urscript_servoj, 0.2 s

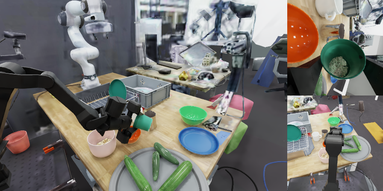R joints -13 121 58 33 -22 -97, 522 -52 131, 87 18 -46, 47 1 88, 66. Camera 235 -519 529, 51 74 -43, 81 -58 -4
servoj([-0.2206, 2.1053, 1.0184, 0.5702, -0.3782, -1.6911])
rq_move(59)

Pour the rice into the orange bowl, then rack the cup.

servoj([-0.2041, 2.0937, 0.9976, 0.5817, -0.3695, -1.8567])
rq_move(78)
